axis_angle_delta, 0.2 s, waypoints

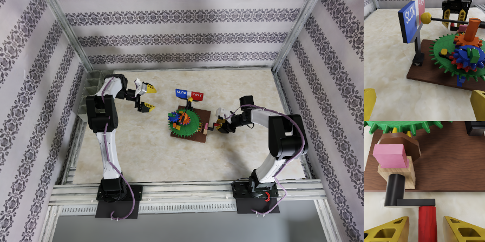R 315 -167 53, 18 72 -67, 97 -24 0, 30. L 427 158 136, -3 -95 -30, -100 3 -1, 89. Camera -177 22 957, 50 0 -87, -2 -100 -1

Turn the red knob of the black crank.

right position: 0.0 0.0 0.0; rotation: 0.54 -0.03 0.84 0.1; gripper: 2.4
left position: 0.0 0.0 -0.4; rotation: 0.27 0.96 -0.08 0.7; gripper: 9.0
